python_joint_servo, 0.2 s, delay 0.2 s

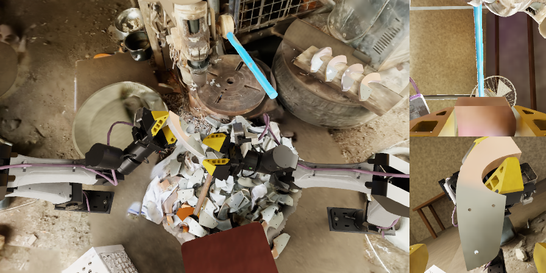R joints 73 110 63 65 -13 33, 121 33 445, 5 96 29, 89 9 -46, 77. L joints -72 82 39 69 -19 -102, 176 127 512, 57 -70 42, 3 54 84, 39. Camera -81 0 1021, 39 7 -92, 7 -100 -4
right.servo_j([1.277, 1.919, 1.092, 1.130, -0.225, 0.568])
right.gripper.move(0.077)
left.servo_j([-1.263, 1.428, 0.682, 1.210, -0.340, -1.775])
left.gripper.move(0.039)

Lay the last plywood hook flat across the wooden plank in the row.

right.servo_j([1.283, 1.971, 1.190, 1.089, -0.209, 0.572])
right.gripper.move(0.078)
left.gripper.move(0.000)
